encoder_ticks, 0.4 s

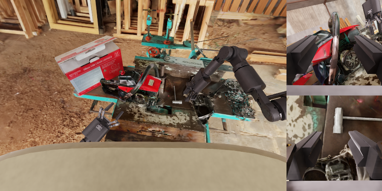R joints -41 76 67 -48 40 91 -83, 596 -271 95, 0 23 -97, 100 0 0, 41. L joints -69 -94 109 -69 34 -55 9, 468 137 169, 72 -65 23, -53 -74 -42, 56. Torso joints 398. Base. Head 0 56. Camera 121 0 805, 56 0 -83, 0 -100 0
1585,2915,2810,1506,2498,3084,1109,41,1267,975,3283,1267,2434,1417,2156,56,398,0,0,2048,2048,2684

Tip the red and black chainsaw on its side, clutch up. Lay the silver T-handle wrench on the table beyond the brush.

1589,2922,2815,1535,2491,3063,1098,42,1258,973,3285,1275,2435,1425,2156,55,398,0,0,2048,2048,2683
